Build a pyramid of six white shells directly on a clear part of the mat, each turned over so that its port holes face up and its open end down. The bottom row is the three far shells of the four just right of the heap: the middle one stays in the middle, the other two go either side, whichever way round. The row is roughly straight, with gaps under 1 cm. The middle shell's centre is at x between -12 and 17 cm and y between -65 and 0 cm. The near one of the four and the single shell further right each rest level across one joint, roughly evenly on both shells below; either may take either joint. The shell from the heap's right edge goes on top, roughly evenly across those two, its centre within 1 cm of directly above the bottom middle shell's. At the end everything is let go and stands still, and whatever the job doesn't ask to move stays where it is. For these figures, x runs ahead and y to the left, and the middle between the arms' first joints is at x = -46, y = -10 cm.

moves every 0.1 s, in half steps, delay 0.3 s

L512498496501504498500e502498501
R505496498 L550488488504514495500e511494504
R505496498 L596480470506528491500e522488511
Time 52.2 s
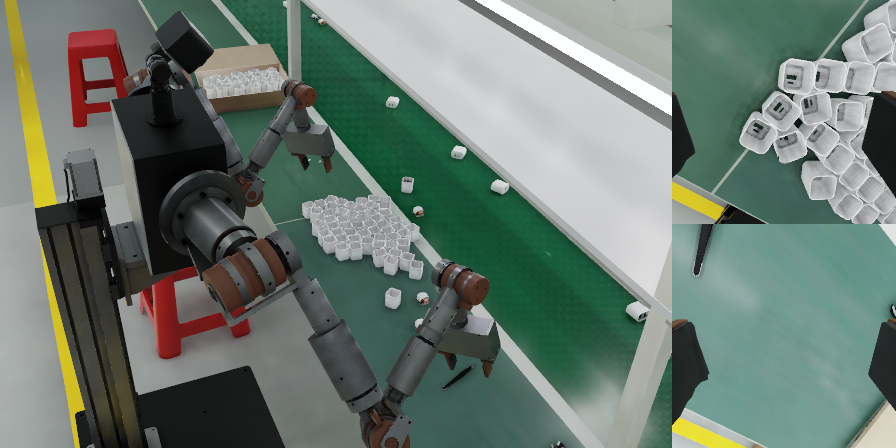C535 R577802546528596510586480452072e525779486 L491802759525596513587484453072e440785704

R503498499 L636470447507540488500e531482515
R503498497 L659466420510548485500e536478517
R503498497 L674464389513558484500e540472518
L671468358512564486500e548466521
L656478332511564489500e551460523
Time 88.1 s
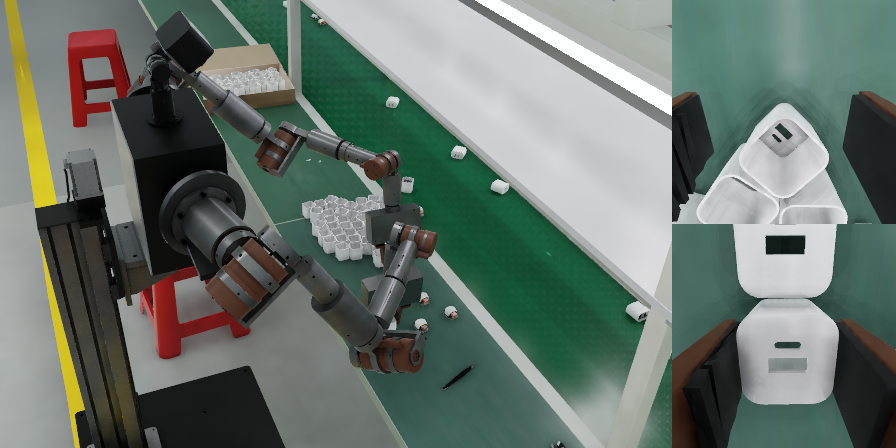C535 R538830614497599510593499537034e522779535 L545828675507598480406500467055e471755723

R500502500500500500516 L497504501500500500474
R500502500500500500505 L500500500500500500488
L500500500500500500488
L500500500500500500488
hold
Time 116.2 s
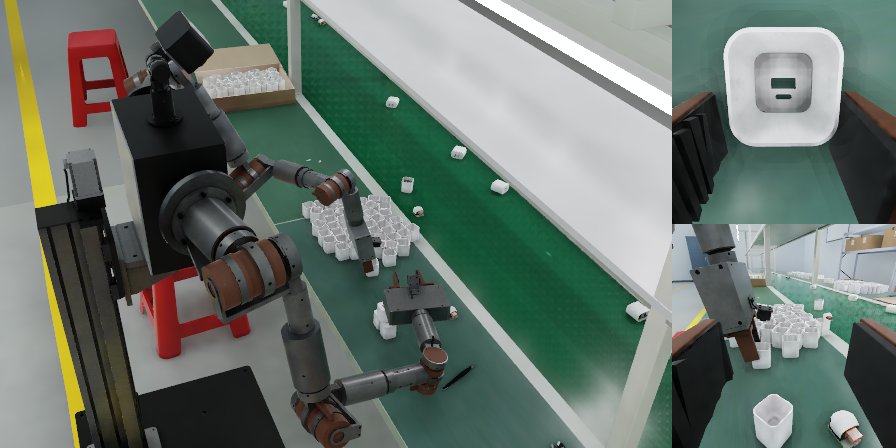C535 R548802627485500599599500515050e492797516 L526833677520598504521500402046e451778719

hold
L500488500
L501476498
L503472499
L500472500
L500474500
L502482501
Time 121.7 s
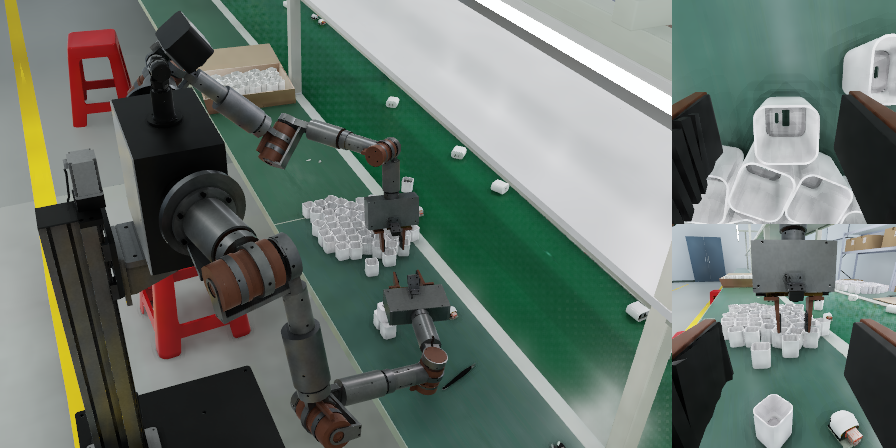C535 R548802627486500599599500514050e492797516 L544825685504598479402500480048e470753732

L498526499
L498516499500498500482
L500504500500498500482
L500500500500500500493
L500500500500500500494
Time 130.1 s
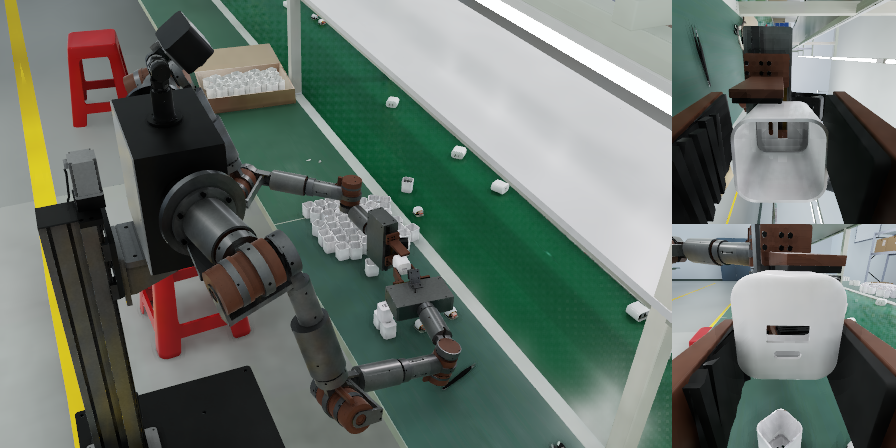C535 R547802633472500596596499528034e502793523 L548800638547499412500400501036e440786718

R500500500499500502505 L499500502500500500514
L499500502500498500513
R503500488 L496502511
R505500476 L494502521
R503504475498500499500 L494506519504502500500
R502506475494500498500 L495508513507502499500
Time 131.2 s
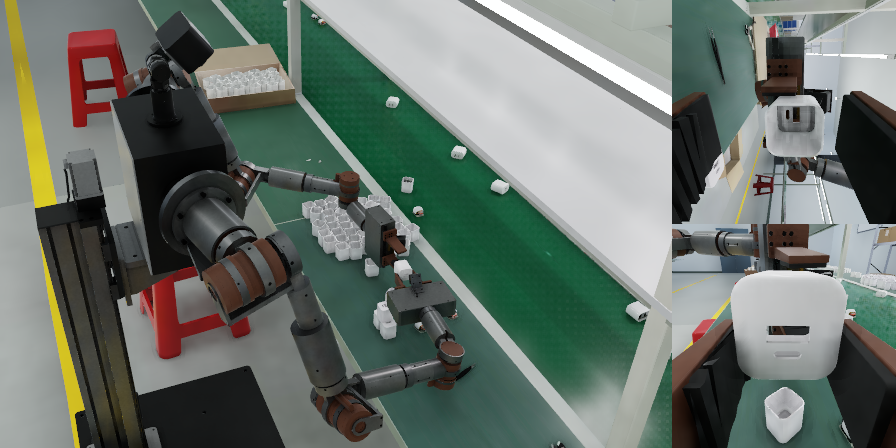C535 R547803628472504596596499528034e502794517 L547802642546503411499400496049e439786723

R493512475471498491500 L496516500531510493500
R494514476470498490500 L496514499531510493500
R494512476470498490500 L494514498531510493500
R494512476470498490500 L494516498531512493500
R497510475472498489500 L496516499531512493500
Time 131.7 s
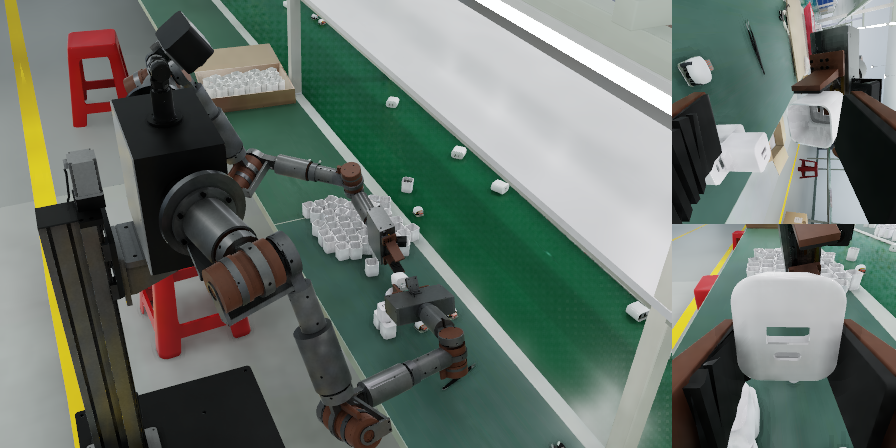C535 R545807620472532591595499530034e506792506 L545807641538526411492405469049e445780732

R497510475472498489500 L496516499531510493500
R496510477472500489500 L496514499531510493500
R496508477472500489500 L496514499531510493500
R496508479473498491500 L496512499528510494500
R498504488483498493500 L497506497517506496500
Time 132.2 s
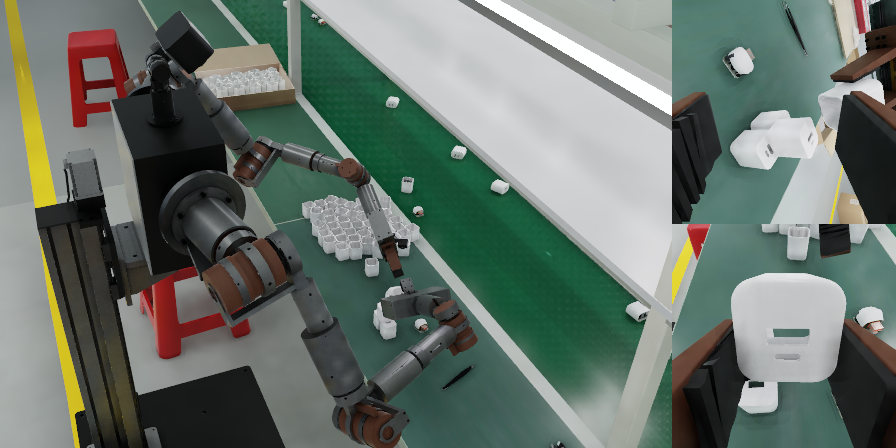C535 R544811614475558577595499532034e514788500 L545812641531550419482420443049e453772736

R499502491483498493500 L499504497517506494500
R498506484473498491500 L496510499528510494500
R499504487470498488500 L497508497531512493500e519492469
R501502492472500489500 L499506497531512493500e514500460
R499500493474498490500 L498506495528510494500
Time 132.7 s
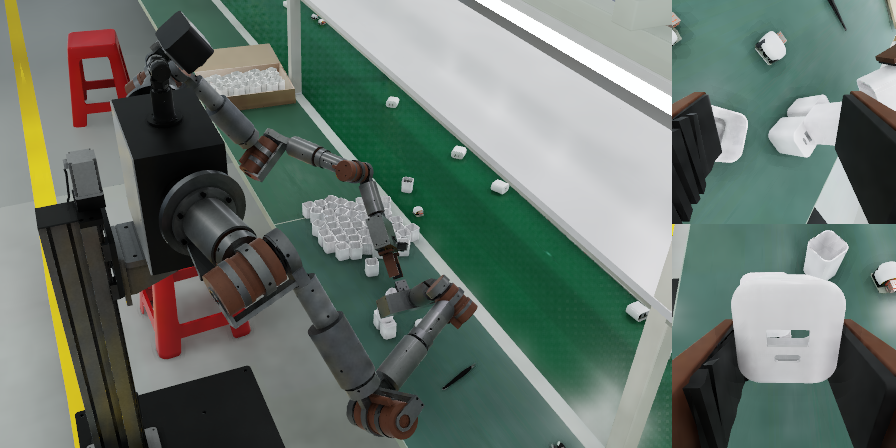C535 R542813609479576561594499534034e521784501 L544815642528567431473437427048e459767735

R500500494472498489500 L498506495529510492500
R500502494472498489500 L498508495529510492500e511500457
R500500496474498490500 L497508497531510493500e506508447
R500502496473500491500 L498506495528510494500
R499504497473498491500 L500506496526510493500
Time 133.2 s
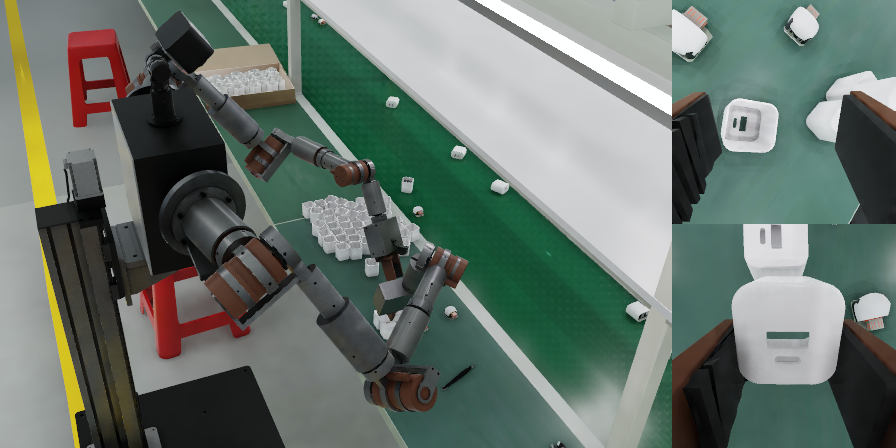C535 R542815605486591539594499535034e529778509 L543818643527582449463460416048e464763729

R499502502485498494500 L500504496517508496500e498508462
R499500502485500494500 L500502496515506495500e493514458
R501504498480500492500 L499504493519506495500
R502502501483498493500 L498504495519508497500
R500502500487500495500 L500502496512506496500
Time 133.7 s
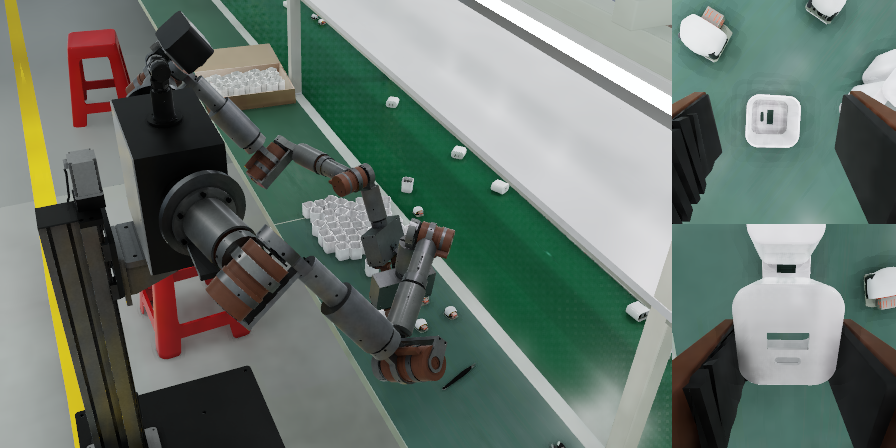C535 R542816603494599515593500537034e533774522 L543820643528592471453487413048e467762716

R499504502493500497500 L499504497508502497500e488516471
R499504502496500499500 L499504497e483522472
L499506493
R500504500 L498506495
R500504500 L499504497
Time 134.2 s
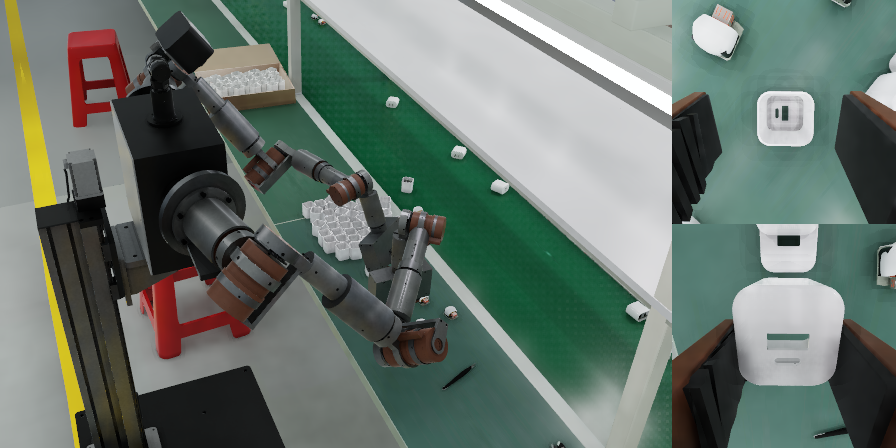C535 R542817603498600503593500537034e534771529 L543821643530594482449500414048e467763710

R500504500 L499504497
R500504500 L499504497e492510488
R500506500 L499504497e491512486
R500506500 L498506495
R500504500 L499504497
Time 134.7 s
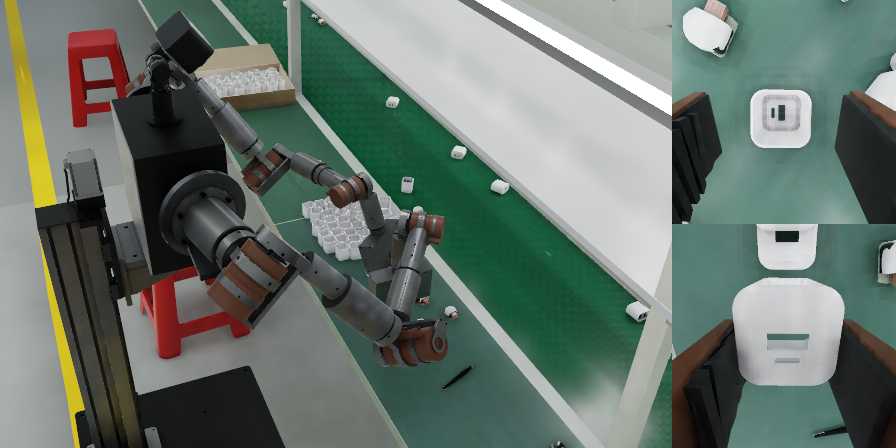C535 R542818603499600502593500537034e533771529 L543822643529594482449500414048e466764708

R500504500 L499504497
R500504500 L499504497
hold
hold
hold
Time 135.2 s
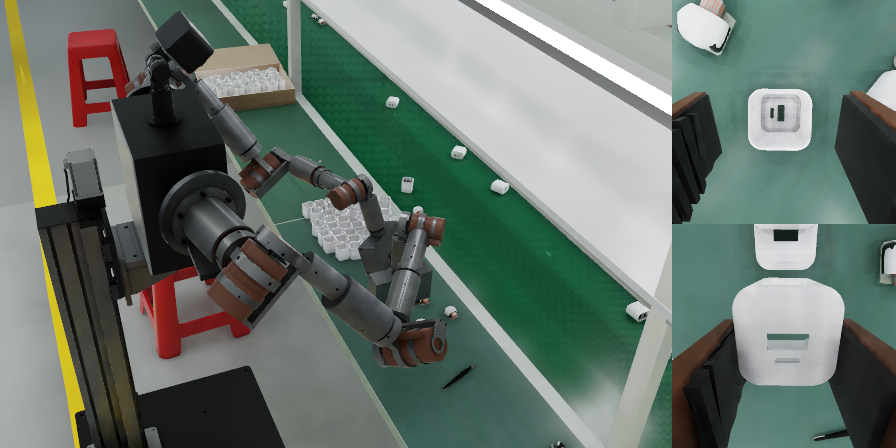C535 R542819603499600502593500537034e533772529 L543823643529594482449500414048e464766707

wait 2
R501510496 L502502501
R502520494 L502504501
R500522496502498501500 L502506501500502500500
R501522498 L502506501
R501522498503500499500 L502506501
R498522499 L500506500
R499524497 L500506500
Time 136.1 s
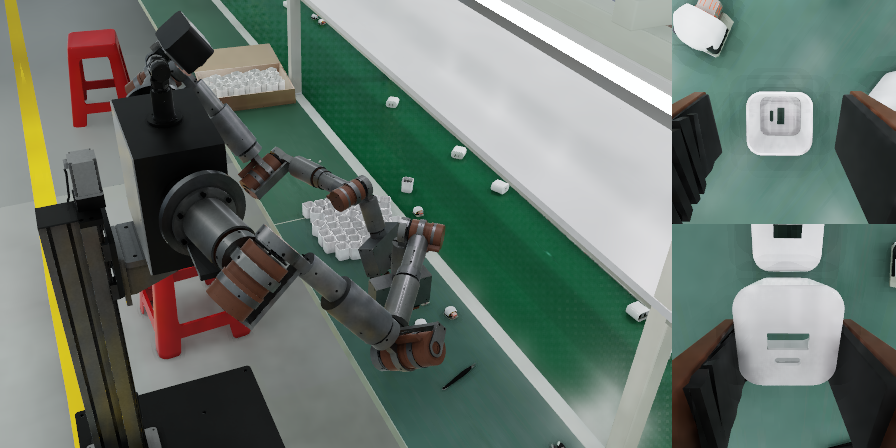C535 R542823603499600503592500538034e532773528 L543824643530594482448500414048e464766707

R500524500503500499500 L500506500
R500524500 L500512500
R499524497 L500520500
R498518499 L500526500
R498512499 L500528500
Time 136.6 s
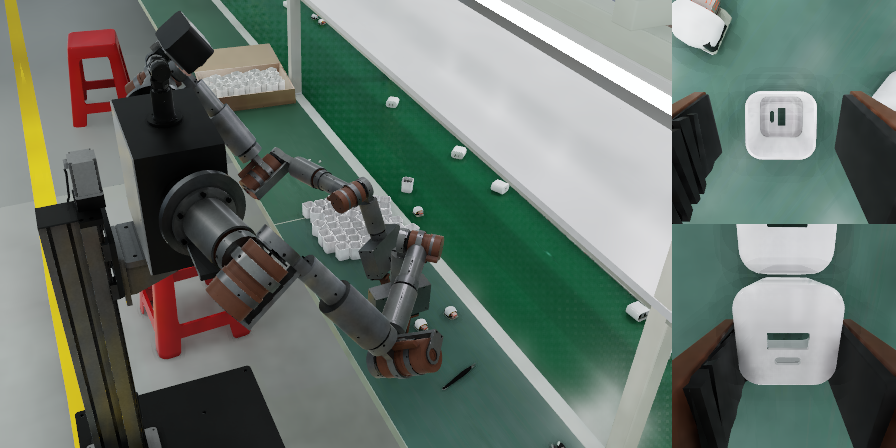C535 R542829603500600506593498538034e530775525 L543826643529594482448499414048e464767707

R500506500500500500516 L500516500502502501481
R500500500500500500516 L500504500502502501481
R500500500500500500505 L500498500500500500494
L500500500500500500494
L500500500500500500494
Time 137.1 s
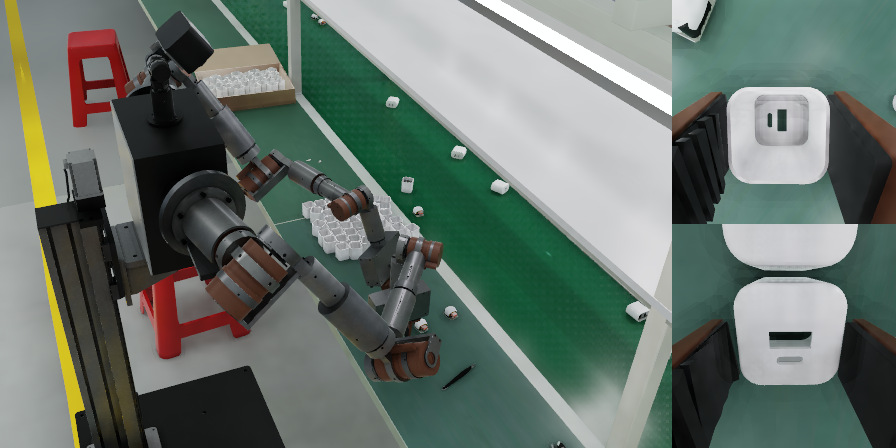C535 R542833602500600506593498538047e529776524 L543832643529594482448500415036e463768706

L500500500500500500504
R500488500 L500488500
R500476500 L500476500
R500472500 L501474498e500500496
R502472501 L500476500e499500497
R501472503504500501500 L501484498496498500500
R501474503507500503500 L502492501493498501500
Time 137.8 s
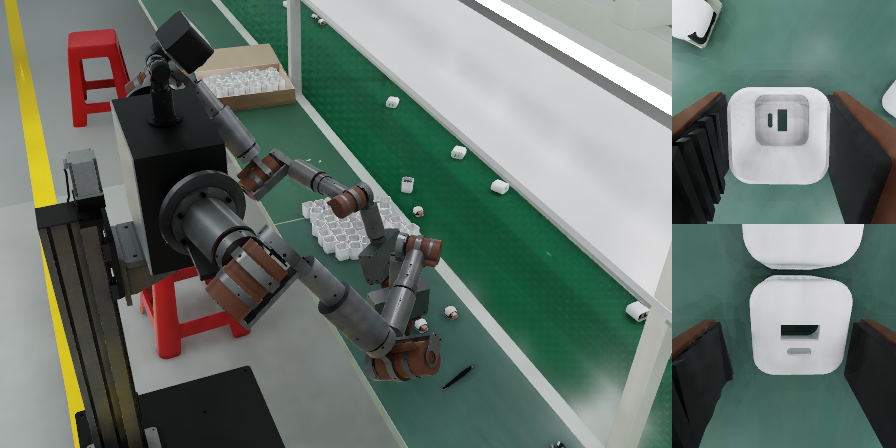C535 R541831602500600505592498538050e529776524 L543829643529594483448500415036e463767706

R502474501514502503500 L500492500486496503500
R500474500519504506500 L498494499481494503500
R501474498523504507500 L498494499476492506500
R500476500527504507500 L500494500472490506500
R499476502529504507500 L499494502469488507500e488510540
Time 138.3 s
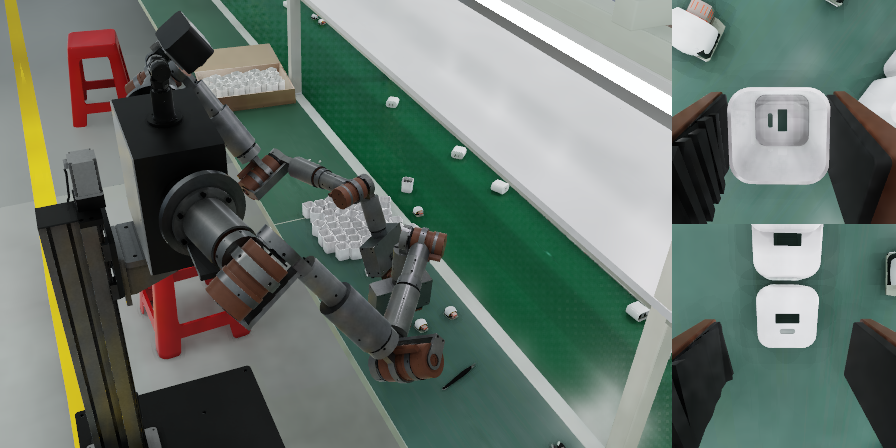C535 R542822603497599513593497538050e531775521 L543824642528593475449492414036e462768707

R499478502529504509500 L497496501469488507500e488510545
R500484511529504509500 L500496504469488507500
R497490518529504509500 L500494504468488509500
R496496522529504509500 L499494504467488508500
R497498525529504509500 L497494501467488506500
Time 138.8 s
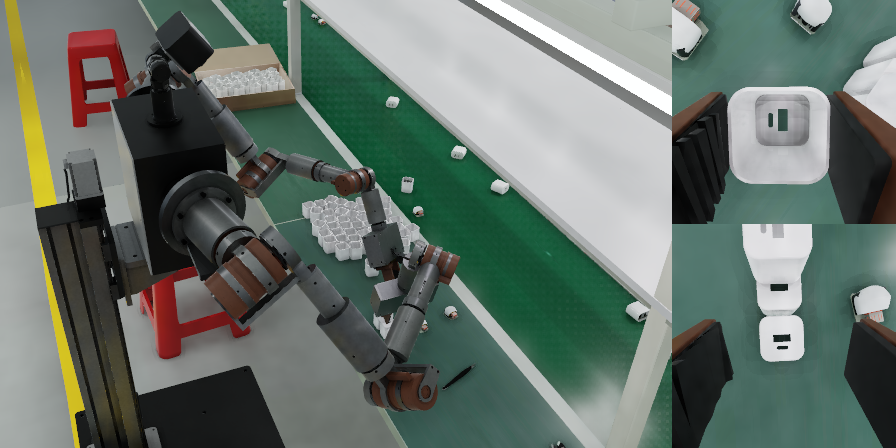C535 R542816604491592537594495534050e528779509 L543822641527585455458468415036e459771715

R497498525530504510500 L497496503467488506500
R498498525530504510500 L497494501467490506500e478514523
R497500525530506510500 L499494502467490508500e478514522
R497500525530506510500 L499494504468488509500
R497500525529504509500 L497494503468488509500
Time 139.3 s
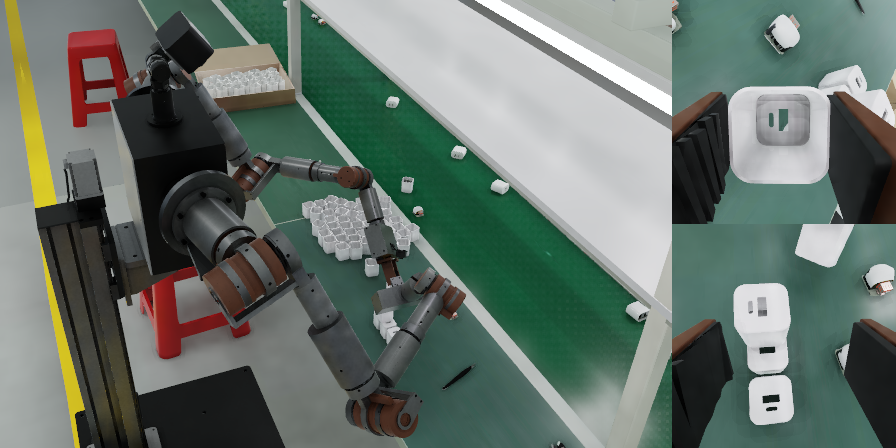C535 R541813612486574565596494528050e518785500 L543820640528567431471437428036e451778720

R495498524529504509500 L497494503467488508500
R494496526530504510500 L499492504467488506500
R494496526530504510500 L497490503467488506500
R496496526529504509500 L497486503467488508500
R497494525528504511500 L497486503469490507500e479512498
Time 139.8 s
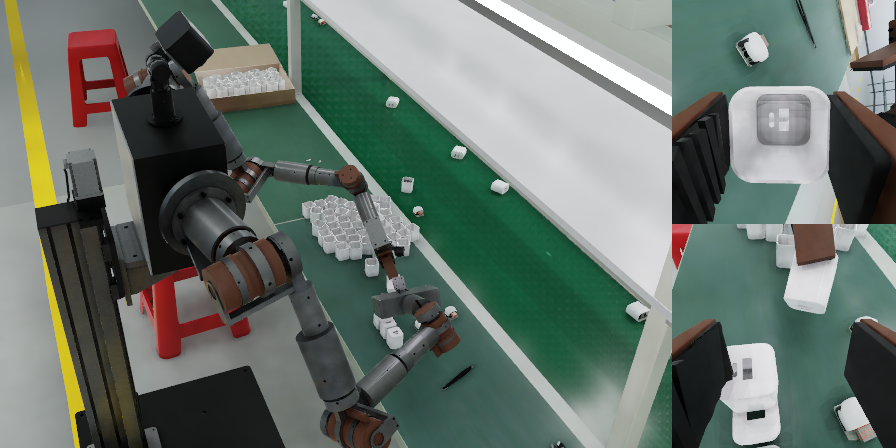C535 R541811619483551584597494523050e506791499 L543817642533544417483416449036e444783722

R498494514517502507500 L497492501481494505500e490506504
R498492514519502507500 L496488505481494505500
R500486522529504509500 L494478509472490506500
R498482525529504509500 L493476508469488507500
R497484525525504508500 L491476505472490506500
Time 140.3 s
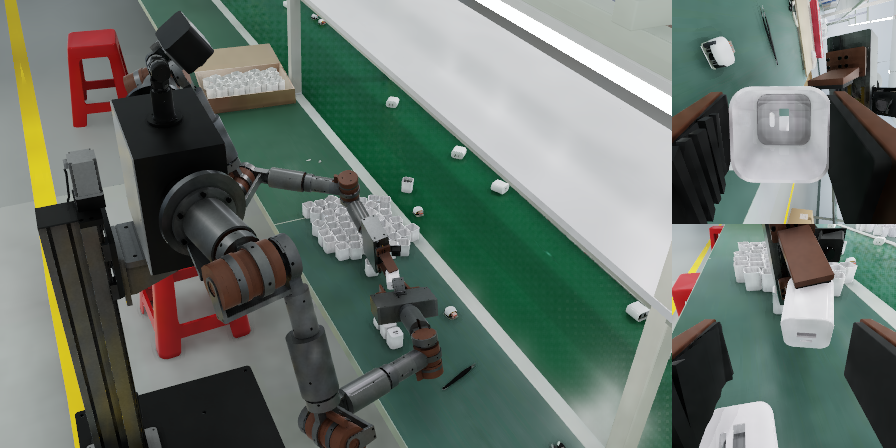C535 R540809625483528595598497519050e496796504 L542814642538523411492404472036e438787720

R499484523521504506500 L493476506479492504500
R497484523516502504500 L493474508483494504500
R499484523509502504500 L491476507488496504500e486506514
R499484523507500503500 L493476508493498501500e487504521
R499490513 L492490503
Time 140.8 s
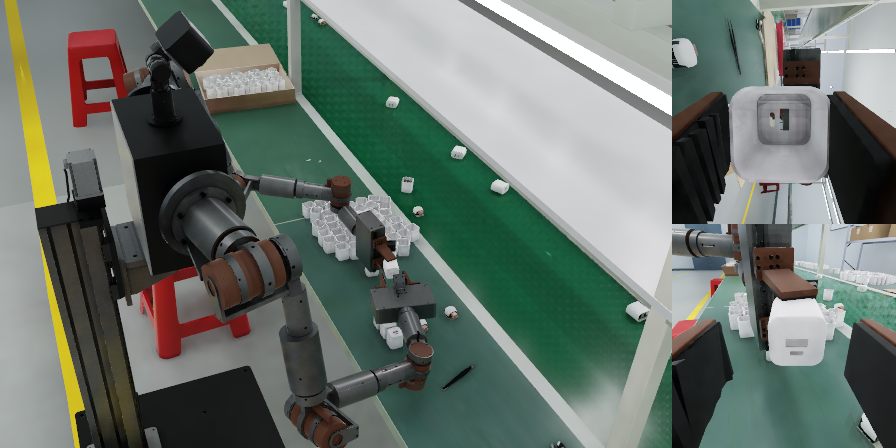C535 R540805631485504599599499515050e489798513 L540808645546504411499400495036e431790718

R500498504
hold
hold
hold
R500500506
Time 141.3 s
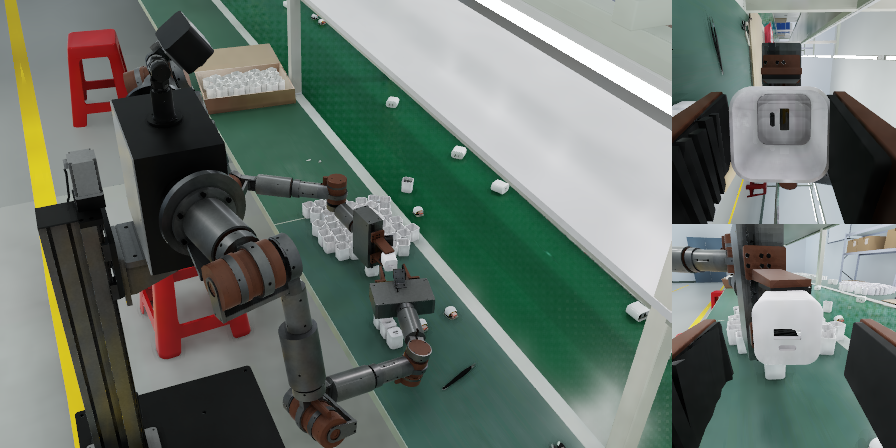C535 R540803635485500599599500515050e488798518 L539803645547500412500400500036e429791719

R498498514
R499498519501498498500
R499498519
R498498521
R496500522
R497500514500500500479 Le504498512
R499498504500500500479 Le502498512
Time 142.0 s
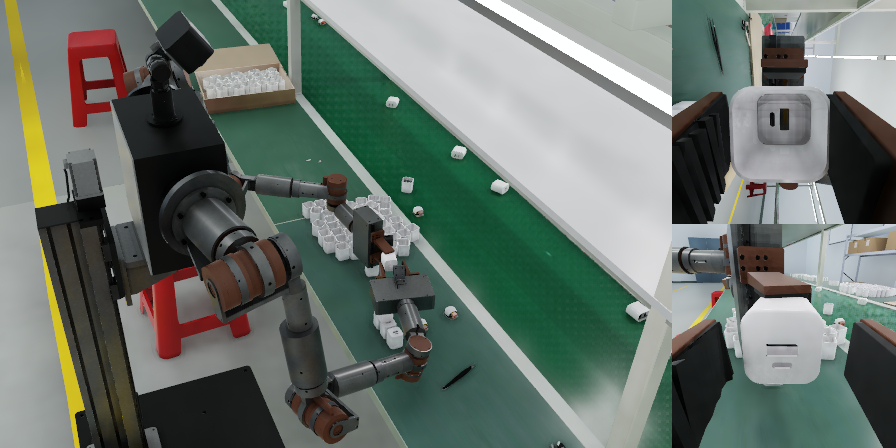C535 R540803639485499599599499515050e489797520 L539803645547500412500400500036e429791719

R500500500500500500493
R500500500500500500495
R500500500500500500495
R500500500500500500495
R500500500500500500505 L502500501500500500514
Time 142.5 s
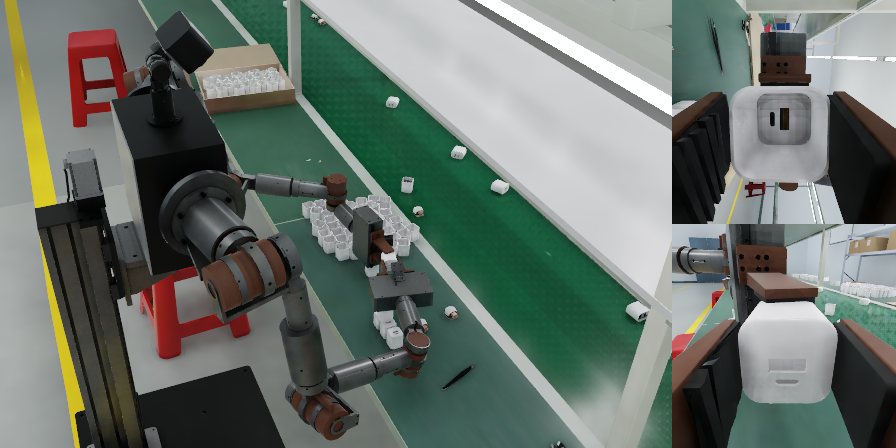C535 R539803641484499599599499516034e489797522 L539803645547500412500400501036e429791720

L502500501500500500513
R503500488 L497498512
R505500476 L497500525
R503502475496500499500 L496504526502500501500
R501502477494500498500 L497506525506500502500
R500500478490498498500 L497510525511502504500
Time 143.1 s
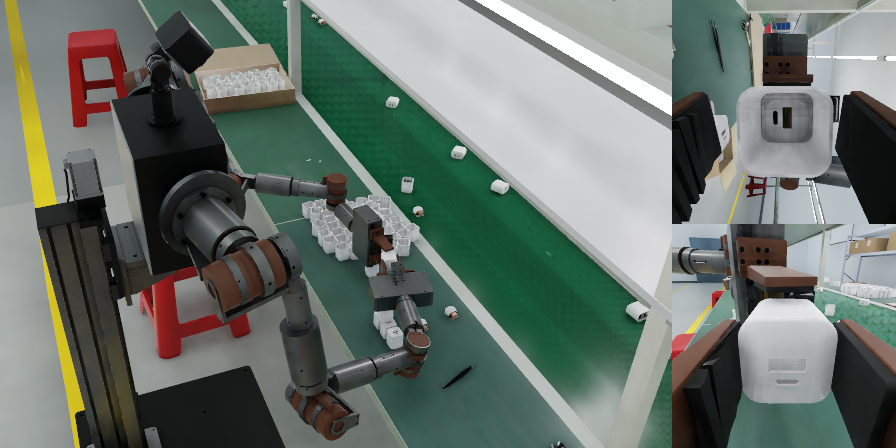C535 R539802640484499599599499516034e489797521 L539803647547500412500400500049e429791722

R500504478484498496500 L495512524513502505500
R501504477481498494500 L494512521519502506500
R499504476477496493500 L494514521523504507500
R498502478475496492500 L494514521526506506500
R500502478475498492500 L495512524529504507500
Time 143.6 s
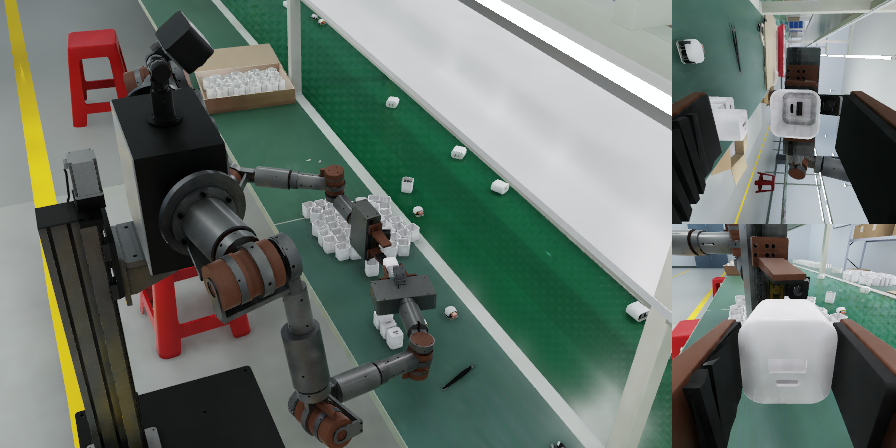C535 R540802634483509598599498517034e492797514 L537805653546509412504400492049e428790729

R501502477473496491500 L495512524529504507500
R501502477471496491500 L494514521528504505500
R503500477473496491500 L493514523528504505500
R501500477473496491500 L495512524528504505500
R503500477473498491500 L497512525528502505500
